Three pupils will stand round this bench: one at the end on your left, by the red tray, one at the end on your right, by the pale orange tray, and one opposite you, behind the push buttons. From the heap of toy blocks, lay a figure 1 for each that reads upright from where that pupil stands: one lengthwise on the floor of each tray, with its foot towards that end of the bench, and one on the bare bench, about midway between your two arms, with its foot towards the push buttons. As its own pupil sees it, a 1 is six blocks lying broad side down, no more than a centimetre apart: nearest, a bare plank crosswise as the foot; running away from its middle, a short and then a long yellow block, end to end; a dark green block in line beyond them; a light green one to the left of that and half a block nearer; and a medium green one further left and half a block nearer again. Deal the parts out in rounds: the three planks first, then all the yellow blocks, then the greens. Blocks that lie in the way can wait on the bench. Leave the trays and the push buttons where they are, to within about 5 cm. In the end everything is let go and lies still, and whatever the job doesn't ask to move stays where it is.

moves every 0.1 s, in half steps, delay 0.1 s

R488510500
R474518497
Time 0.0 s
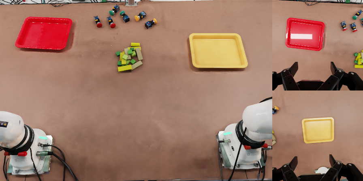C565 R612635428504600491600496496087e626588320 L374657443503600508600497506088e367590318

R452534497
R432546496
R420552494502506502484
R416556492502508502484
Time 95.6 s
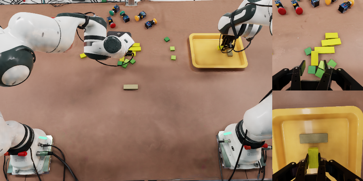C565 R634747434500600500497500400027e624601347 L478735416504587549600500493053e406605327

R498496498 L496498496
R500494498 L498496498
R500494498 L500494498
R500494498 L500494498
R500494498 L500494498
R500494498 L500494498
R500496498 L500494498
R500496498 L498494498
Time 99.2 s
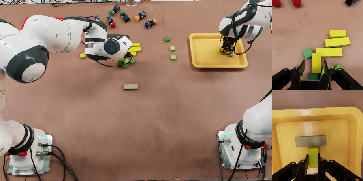C565 R636750432499600500497500400027e625602348 L476748421505588548600498493053e411613334

R502508512 L515514522
R500500510500500500517 L512514520
R500496506502500500517 L508514514
R498494500500500500517 L504508508502498500460
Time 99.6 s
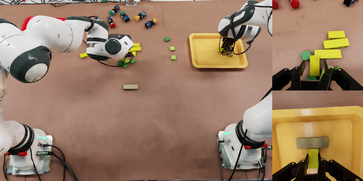C565 R636752434499600500497500400039e625603350 L478750423505587549600499492052e412615335

R498494496500500500510 L502500504502498500460
R498496496 L500494500502498500460
R498496494 L498492498500500500464
R498496494 L496492496500500500473
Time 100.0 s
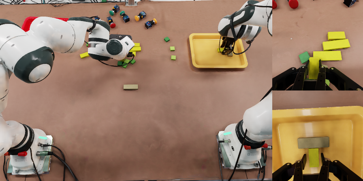C565 R636752434499600500497500400044e625603350 L478750424505587549600499492027e413617335

R500496494 L496494494500500500473
R500496494 L496494494500500500473
R500496494 L496494494
R500496494 L496494494
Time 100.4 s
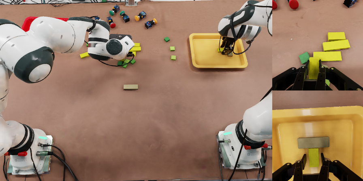C565 R636752434499600500497500400044e625603350 L478750424505587550600499492027e413616335

R500496494 L496494494
R500496494 L496496494
R500496496 L496496494
R500494496 L494496494
R500494496 L494498494
R500494498 L494498496
R500496498 L496500496
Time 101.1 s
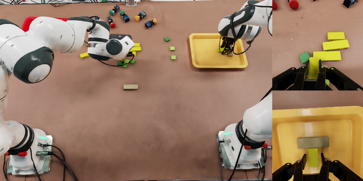C565 R636751433499600500496500400044e625603350 L478749424505587550600499492027e413616335

hold
hold
hold
hold
